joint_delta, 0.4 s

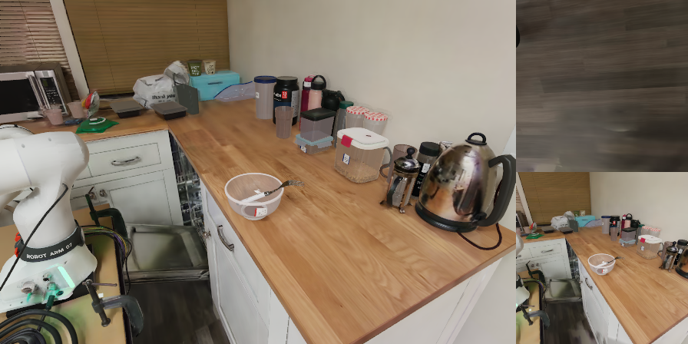R joints 105 98 13 -54 -41 116 9, -174 509 -463, 44 -28 -85, 20 96 -21, 0. Camera 184 -720 484, 43 77 -48, 87 -49 0

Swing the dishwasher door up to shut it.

R494473445447512547475500
